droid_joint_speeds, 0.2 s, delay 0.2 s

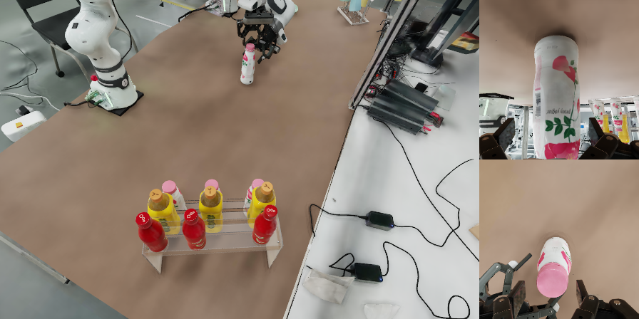R joints 21 17 25 -108 -7 123 101, 441 -93 214, -1 0 -100, -79 -61 0, 64. L joints -26 41 -18 -103 -89 136 -41, 442 -74 117, -17 -89 -43, 98 -19 0, 88. Camera 855 -1139 868, -21 54 -82, 89 44 6

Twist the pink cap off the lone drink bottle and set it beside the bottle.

[0.01, 0.02, 0.00, -0.01, -0.01, 0.03, 0.01, 0.28, -0.04, 0.06, -0.01, 0.07, -0.01, 0.04, 0.00, 0.00]
